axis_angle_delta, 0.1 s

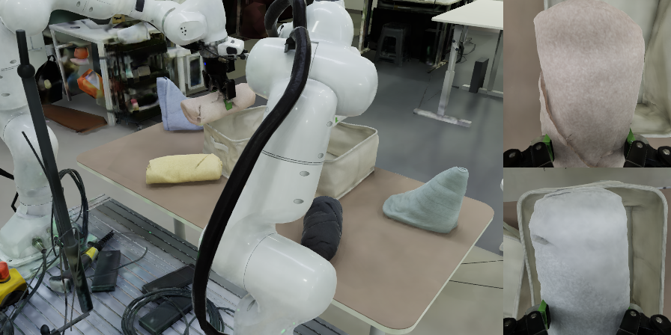R 641 -124 203, 21 5 -98, -4 -100 -6, 69. L 521 184 196, 14 0 -99, -21 -98 -3, 69. Camera -498 -811 732, 67 57 -47, 65 -76 0

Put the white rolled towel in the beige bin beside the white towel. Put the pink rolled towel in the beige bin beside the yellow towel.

right position: 0.0 0.0 0.0; rotation: -0.65 0.67 -0.35 0.1; gripper: 2.9
left position: 5.1 -3.4 0.8; rotation: 0.29 -0.34 -0.89 2.3; gripper: 2.9
